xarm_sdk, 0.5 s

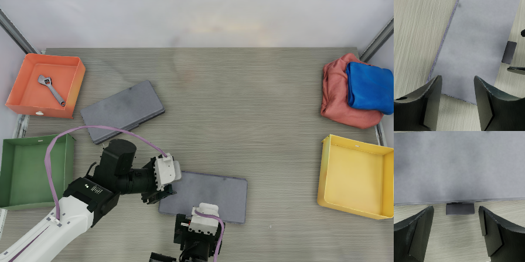R 189 -11 70, 80 -12 -59, -16 -99 -2, 62. L 286 63 106, 16 -80 -57, -98 -22 3, 45. Camera 135 -7 863, 37 1 -93, 1 -100 0
right.set_servo_cartesian([189.0, -10.7, 69.6, -177.8, -54.0, -11.0])
right.set_gripper_position(563)
left.set_servo_cartesian([285.8, 62.7, 106.2, 177.3, -55.0, -75.3])
left.set_gripper_position(411)

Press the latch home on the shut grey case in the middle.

right.set_servo_cartesian([187.9, -18.4, 68.8, -181.6, -55.3, -8.1])
right.set_gripper_position(571)
left.set_servo_cartesian([283.9, 63.7, 66.1, 176.2, -53.8, -73.9])
left.set_gripper_position(406)
